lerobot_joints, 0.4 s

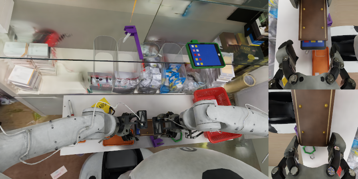R joints -16 -31 -9 -130 -32 -12 58, 229 -105 119, -2 34 -94, 100 -1 -2, 81. L joints 36 -35 2 -118 52 -17 -17, 231 18 123, 1 -77 -64, -100 0 -2, 89. Camera 139 197 855, 34 -23 -91, -7 -97 22
{"right_j1.pos": -16.4, "right_j2.pos": -31.4, "right_j3.pos": -9.5, "right_j4.pos": -129.8, "right_j5.pos": -32.4, "right_j6.pos": -11.9, "right_j7.pos": 58.4, "right_grip.pos": 68, "left_j1.pos": 35.8, "left_j2.pos": -35.2, "left_j3.pos": 2.3, "left_j4.pos": -118.3, "left_j5.pos": 51.5, "left_j6.pos": -17.1, "left_j7.pos": -16.9, "left_grip.pos": 74}

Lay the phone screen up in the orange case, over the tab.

{"right_j1.pos": -16.4, "right_j2.pos": -31.4, "right_j3.pos": -9.5, "right_j4.pos": -129.8, "right_j5.pos": -32.4, "right_j6.pos": -11.9, "right_j7.pos": 58.4, "right_grip.pos": 59, "left_j1.pos": 36.1, "left_j2.pos": -35.7, "left_j3.pos": 2.5, "left_j4.pos": -118.0, "left_j5.pos": 52.4, "left_j6.pos": -16.6, "left_j7.pos": -16.6, "left_grip.pos": 62}
